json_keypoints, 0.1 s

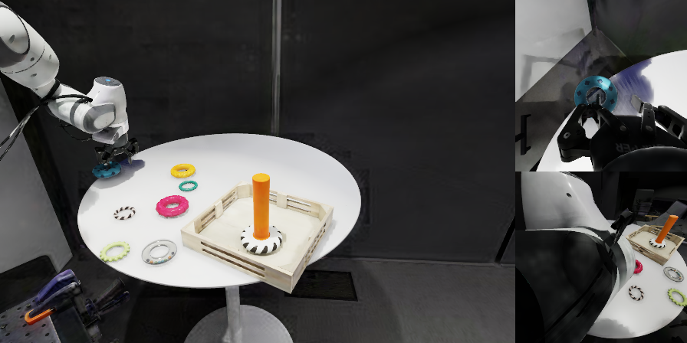R 501 596 21, 2 34 -94, 100 -6 0, 73. Camera 184 -484 528, 61 64 -48, 72 -69 -1
{"arm": {"points": [499.4, 554.8, 133.6, 455.1, 598.4, 21.0, 547.8, 592.6, 20.5]}}

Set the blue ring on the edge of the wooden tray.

{"arm": {"points": [499.4, 554.8, 133.6, 462.3, 598.0, 21.0, 540.5, 593.1, 20.6]}}
